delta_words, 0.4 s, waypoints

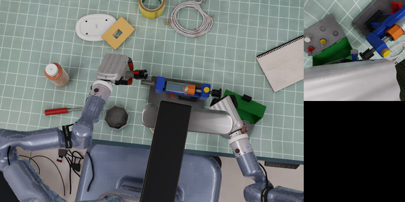R 240 1244 214, 9 88 46, -63 -31 71, 9, tips -12 80 141, -27 104 138, -27 76 81, -46 82 80, -64 89 75. L -69 1221 314, 65 76 -3, 9 -5 99, 25, tips 13 72 142, 28 113 140, 26 80 79, 43 82 74, 61 89 69. Camera 1386, 0 98 18, 100 0 0

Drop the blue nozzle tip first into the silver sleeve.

R left 4 up 37 away 23 tipnear 6 cw 4 tipleft 23 close 9t500500500 L right 73 up 58 away 11 tipnear 7 cw 3 tipright 12 close 25t500500500i500500500
